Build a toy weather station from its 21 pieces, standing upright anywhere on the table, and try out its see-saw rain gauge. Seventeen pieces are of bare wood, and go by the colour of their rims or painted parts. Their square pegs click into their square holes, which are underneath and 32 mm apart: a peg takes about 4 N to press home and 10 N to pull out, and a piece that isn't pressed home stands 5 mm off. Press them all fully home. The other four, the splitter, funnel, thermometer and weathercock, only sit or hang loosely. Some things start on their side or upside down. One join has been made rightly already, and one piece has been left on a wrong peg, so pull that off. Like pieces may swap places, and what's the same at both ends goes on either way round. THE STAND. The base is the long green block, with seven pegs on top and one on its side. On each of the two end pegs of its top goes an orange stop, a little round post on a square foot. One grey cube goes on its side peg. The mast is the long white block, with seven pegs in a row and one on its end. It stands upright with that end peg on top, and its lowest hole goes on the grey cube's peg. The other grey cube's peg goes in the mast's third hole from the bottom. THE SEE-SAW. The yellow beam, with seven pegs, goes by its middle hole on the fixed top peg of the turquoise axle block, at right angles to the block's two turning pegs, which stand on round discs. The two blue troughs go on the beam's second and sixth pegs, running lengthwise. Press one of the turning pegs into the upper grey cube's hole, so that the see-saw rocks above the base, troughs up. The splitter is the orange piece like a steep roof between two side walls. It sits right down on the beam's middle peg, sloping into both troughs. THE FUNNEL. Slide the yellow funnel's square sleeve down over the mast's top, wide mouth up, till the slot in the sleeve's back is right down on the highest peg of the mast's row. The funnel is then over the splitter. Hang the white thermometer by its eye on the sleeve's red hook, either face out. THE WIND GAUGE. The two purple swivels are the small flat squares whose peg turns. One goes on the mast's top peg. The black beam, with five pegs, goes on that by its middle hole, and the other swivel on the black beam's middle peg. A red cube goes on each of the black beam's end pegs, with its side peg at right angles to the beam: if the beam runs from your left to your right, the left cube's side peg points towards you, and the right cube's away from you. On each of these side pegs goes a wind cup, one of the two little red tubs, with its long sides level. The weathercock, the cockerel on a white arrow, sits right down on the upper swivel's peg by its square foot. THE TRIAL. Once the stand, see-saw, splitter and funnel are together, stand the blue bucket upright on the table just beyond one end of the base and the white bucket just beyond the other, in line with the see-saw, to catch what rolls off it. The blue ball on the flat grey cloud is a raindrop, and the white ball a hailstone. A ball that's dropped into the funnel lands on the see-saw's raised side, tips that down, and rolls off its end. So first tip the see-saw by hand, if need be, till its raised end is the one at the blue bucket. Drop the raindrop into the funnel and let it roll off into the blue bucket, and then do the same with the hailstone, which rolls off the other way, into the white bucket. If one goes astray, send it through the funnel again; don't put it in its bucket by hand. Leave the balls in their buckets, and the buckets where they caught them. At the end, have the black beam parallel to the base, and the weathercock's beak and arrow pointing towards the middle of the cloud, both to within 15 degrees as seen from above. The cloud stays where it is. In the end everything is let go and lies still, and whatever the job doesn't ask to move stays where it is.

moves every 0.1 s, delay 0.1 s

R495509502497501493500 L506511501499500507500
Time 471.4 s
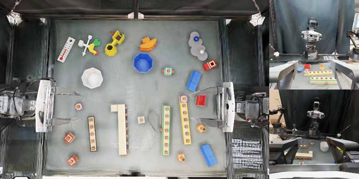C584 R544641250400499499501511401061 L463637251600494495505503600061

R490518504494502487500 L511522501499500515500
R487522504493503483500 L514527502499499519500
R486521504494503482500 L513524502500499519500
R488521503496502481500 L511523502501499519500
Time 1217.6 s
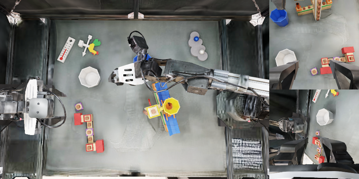C584 R481660276426568504433428480027 L446651252558582499501500600058

R471520523528482497500
R473523524527482496500
R474526523527481495500
R477527522525481495500
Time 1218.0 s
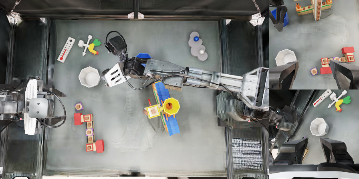C584 R472673283431572509438447442027 L446651252558582499501500600058

R479527521524482495500
R482524519520484496500
R484522517518486497500
R486516515515488498500
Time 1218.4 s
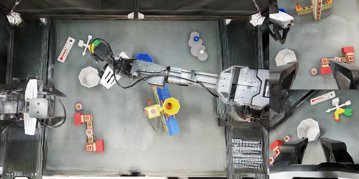C584 R467689288436576513450472418027 L446651252558582499501500600058

R488513513513490498500
R487505511508494500500
R485499508504498502500
R487490506502500504500
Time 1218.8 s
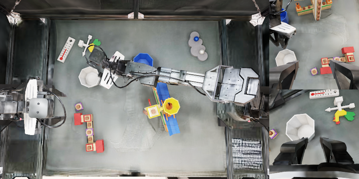C584 R464699291439578515459485410027 L446651252558582499501500600058

R492486505501500504500
R494485504501500504500
R495485504501500503500
R495485503501500503500
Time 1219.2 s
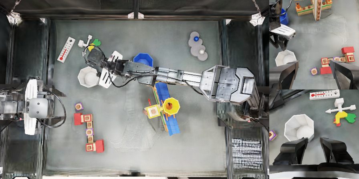C584 R462700291439578515460485410027 L446651252558582499501500600058

R496486503501501503500
R496486503501501503500
R497488502
R498489502
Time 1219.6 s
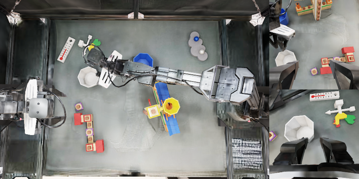C584 R462699292438577515460486410027 L446651252558582499501500600058

R498490501
R498491501
R499494500
R499496500
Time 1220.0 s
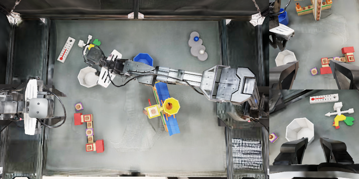C584 R461697292437576516459485410027 L446651252558582499501500600058

hold
hold
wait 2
R496504500
R492508501500499500500
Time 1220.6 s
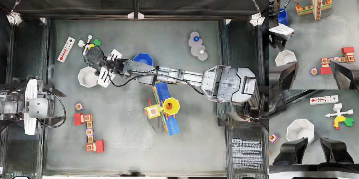C584 R461696292437576516459485410027 L446651252558582499501500600058

R488517502
R486528503499498498500
R487529503499498498500
R489527503
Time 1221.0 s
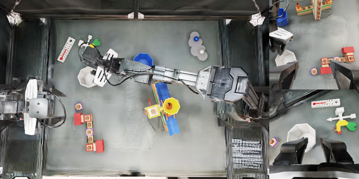C584 R456698293435574515461484409027 L446651252558582499501500600058

R492524503
R495520502
R499517501500499497473
R501514500500499497473
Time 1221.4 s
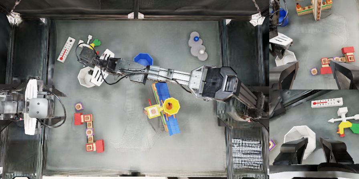C584 R453702294435574515461484409020 L446651252558582499501500600058

R502513500500499498487
R501513500
R501513500
R501512499
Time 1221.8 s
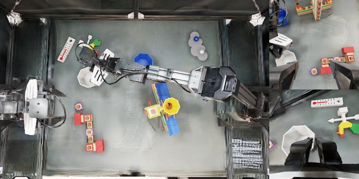C584 R453702294435575515461484409003 L446651252558582499501500600058

R502512499
R502512499
R503512499
R503512499
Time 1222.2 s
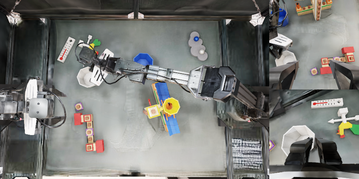C584 R452702295435574515461484409003 L446651252558582499501500600058

R503511499
R503511499
R503511499
R503511499
R503511498
R503511499
R503511499
R503511498
R503511499
R503499499
R502489499500499499498
R501479495
R500471492
R499465479501497502498
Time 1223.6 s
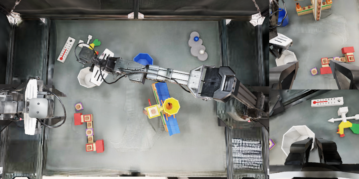C584 R453702294437576514461485409003 L446651252558582499501500600058

R496462466501495504498
R496456447500492505498
R498456434500491504498
R503455427500490504498
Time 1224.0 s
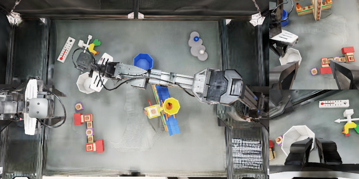C584 R453695284435576511467485407003 L446651252558582499501500600058

R508457424499490503498
R514459426499491503498
R519461428499492502498
R525466430498493501498
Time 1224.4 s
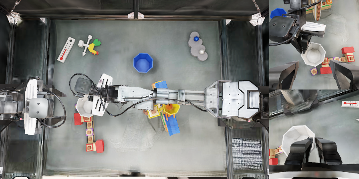C584 R456685260434575503478484404003 L446651252558582499501500600058

R530468430498493501498
R535472433498494500498
R539476433498495499498
R546481437498496498498
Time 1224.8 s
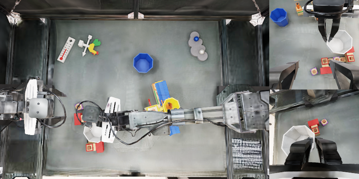C584 R466678237435576497484482403003 L446651252558582499501500600058

R551484441498497497498
R556488447499498497498
R559492452499499496498
R564498458500500496498
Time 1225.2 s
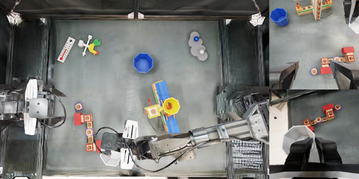C584 R483675217439579493485480403003 L446651252558582499501500600058

R566502464501502496498
R570507473502504496498
R571511481503505496498
R572515491504507498498
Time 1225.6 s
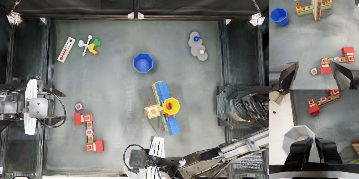C584 R506677205444582496479481404003 L446651252558582499501500600058

R572519499504509499498
R568522509505511502498
R564524516506511504498
R554524521507510506498
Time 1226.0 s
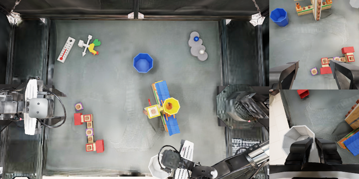C584 R530683205444583506465483408003 L446651252558582499501500600058

R546523524507508507498
R536523525507507507498
R529523526507505507498
R518524525506503505498
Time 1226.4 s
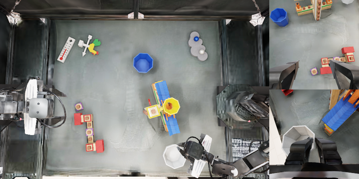C584 R545691212439578517454484413003 L446651252558582499501500600058

R510524523505501503498
R503520519504500501498
R501518515504499499498
R501512512504500499498
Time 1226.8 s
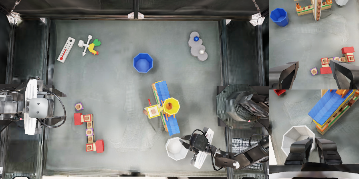C584 R548697217437575520454484413003 L446651252558582499501500600058

R502508509503500499498
R502506507503500500498
R502505507
R502505507
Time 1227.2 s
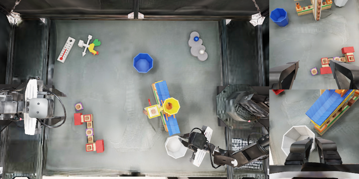C584 R548698219437575520454484413003 L446651252558582499501500600058

R502505506503500499498
R502504505
R501502504
R501501502
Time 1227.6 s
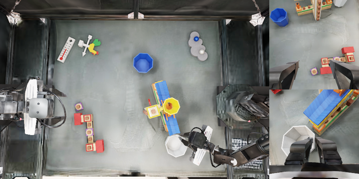C584 R549699220437575521454486412003 L446651252558582499501500600058

R500501501
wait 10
R499501501
R499503504500501501498
R499505505
R499505505500501501498
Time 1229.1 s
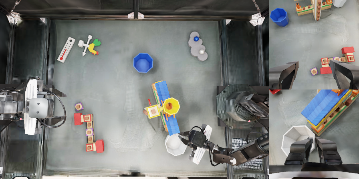C584 R548700221437574522453486413003 L446651252558582499501500600058

R499506505
R499506505
R499504503
R500502502
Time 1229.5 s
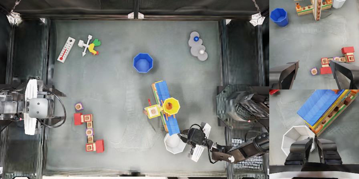C584 R548702222436574522453486413003 L446651252558582499501500600058

hold
hold
R500501501500500500525
R501501500500500500524
R501501501500500500517
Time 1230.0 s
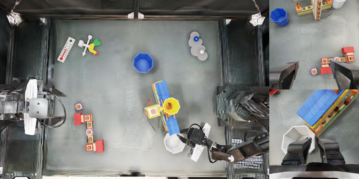C584 R548702222436574522453485413016 L446651252558582499501500600058

hold
hold
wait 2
R502491495499500501500
R503482490497500502500
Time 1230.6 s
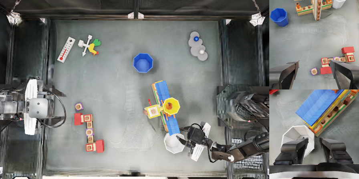C584 R548702223436574522453486413026 L446651252558582499501500600058

R509474489498500502500
R514471487
R512468493499501500500
R508466498500502499500
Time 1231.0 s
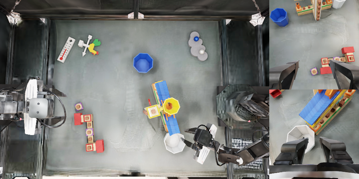C584 R552695222436573523452484414026 L446651252558582499501500600058

R501457507500505498500
R497450513500507496500
R492440520498511495500
R489434526498514495500
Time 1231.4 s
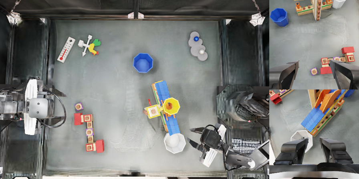C584 R553681225441576527447488416026 L446651252558582499501500600058

R486431530496516495500
R485431532496517495500
R483434538494519494500
R482436541493520494500
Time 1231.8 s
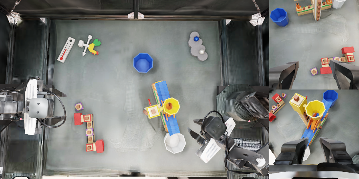C584 R549659237453580536431491429026 L446651252558582499501500600058

R479446547492522493500
R478454549491522494500
R476471551490522495500
R476484552489521496500
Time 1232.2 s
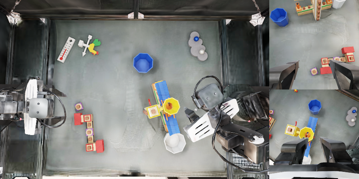C584 R543642254472588539413494451026 L446651252558582499501500600058

R475505552488520497500
R475519552488520499500
R475534549489518501500
R476543546489516503500
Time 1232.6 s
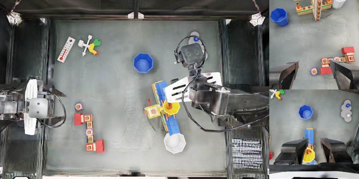C584 R535647273487594532403495477026 L446651252558582499501500600058

R478551541490513504500
R481558538491512504500
R483559532493511504500
R485558528494510505500
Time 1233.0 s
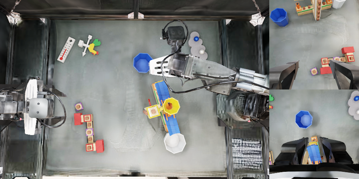C584 R528666288490597523401491495026 L446651252558582499501500600058

R488552522495507505500
R489547519497505504500
R491538514498504504500
R493532510498503503500
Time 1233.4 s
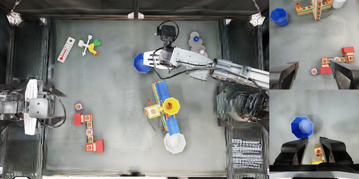C584 R525684295489598519401488503026 L446651252558582499501500600058

R495523507499502503500
R496517505
R496507503
R497501502
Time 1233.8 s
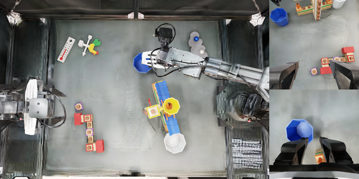C584 R524695298488598518401487506026 L446651252558582499501500600058

R497497501
R497497501
R498497501
R498497501
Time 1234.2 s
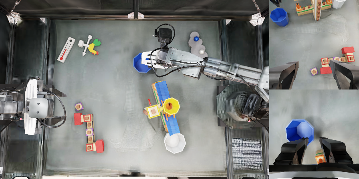C584 R523696298487598518401486506026 L446651252558582499501500600058

R499497501
R499497500
R499497501
R499497501
R499497500
R499498500
R499498500
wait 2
R498508502
R497516503
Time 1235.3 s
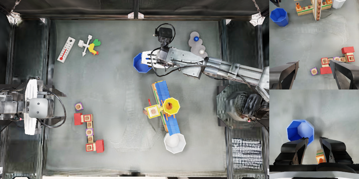C584 R523695298487597518401485507026 L446652252558582499501500600058

R497525504
R499532505
R502530504499501497500
R503524503499501497500
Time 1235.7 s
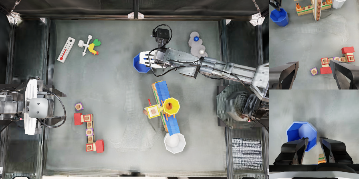C584 R521701300485597518402483506026 L446652252558582499501500600058

R504516501499501498474
R504511499499500498474
R505509499499501498488
R504508499
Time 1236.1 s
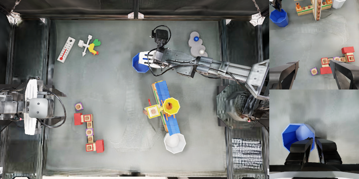C584 R521704301485597518402484506003 L446652252558582499501500600058

R504508499
R504508499
R504508499
R503507499
R503507499
R503507499
R504508499
R504508499
R503507499
R503507499
R503507499
R504508499
R504508499
R503507499
R503507499
R500495501500500500498
R497483502501500501498
R502479501501497500498
R507475499500493500498
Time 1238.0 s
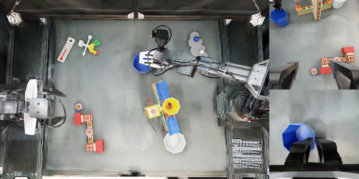C584 R522703301487597518401485507003 L446652252558582499501500600058

R510477499501487501498
R514483499501483501498
R517490498500481500498
R516493497500481500498
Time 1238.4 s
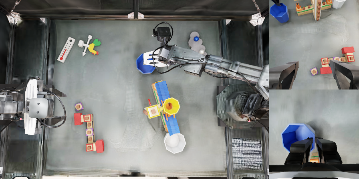C584 R526698300485598516401486490003 L446652252558582499501500600058

R514499493500486501498
R511506489501489501498
R507509489501494501498
R503508489500497502498
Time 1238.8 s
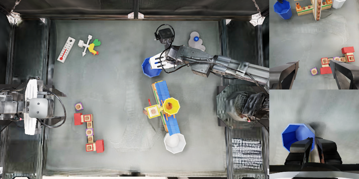C584 R531700298483598513404487474003 L446652252558582499501500600058

R499502492
R498498494
R497497496
R497496496
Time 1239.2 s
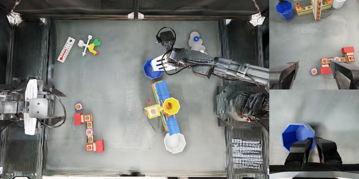C584 R532702297483598512404486474003 L446652252558582499501500600058

R497496496
R497496496
R498497497
R499499498
hold
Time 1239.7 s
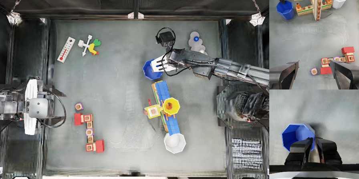C584 R532701296482598512405486473003 L446652252558582499501500600058

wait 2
R500502498
R500504496
R500506495500501501498
R500507495
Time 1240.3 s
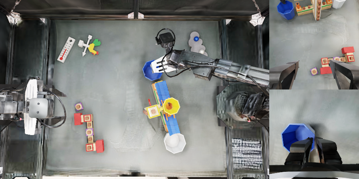C584 R532702295481597512405485472003 L446652252558582499501500600058

R502510495
R503512496499501499498
R502507498500501500498
R501502500
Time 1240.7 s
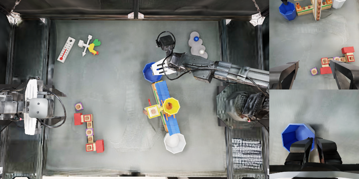C584 R532704293480597513405484472003 L446652252558582499501500600058

R501502499
R500502500
R500502500
R501502500
R501502499
R501502499
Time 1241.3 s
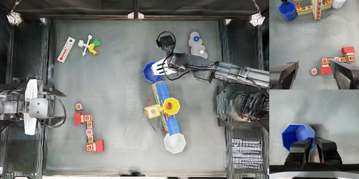C584 R532704293480597513405484472003 L446652252558582499501500600058

R501502500
R500502500
hold
hold
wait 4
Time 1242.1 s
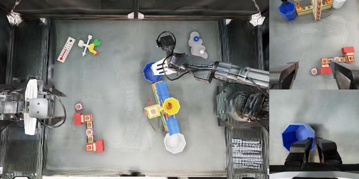C584 R532704293480597513405484473003 L446652252558582499501500600058

hold
R501502500500500500525
R501502499500500500525
R501500500500500501517
hold
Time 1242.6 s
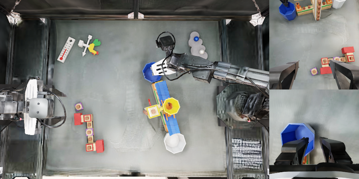C584 R532704293481597513405485473024 L446652252558582499501500600058

hold
hold
hold
R498490502
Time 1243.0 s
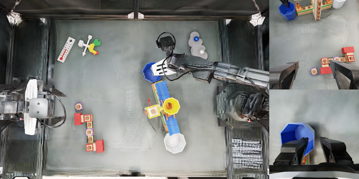C584 R532705293480597512405484473026 L446652252558582499501500600058

R496481502501500502500
R499474502
R500468501
R508475505500505500521
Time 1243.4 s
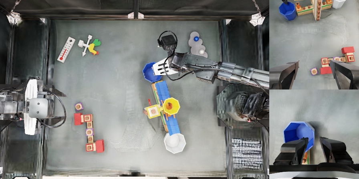C584 R533700292480597512405484473026 L446652252558582499501500600058

R515485509498509499521
R521493518497516499512
R524497525496521499500
R531502530495525497500
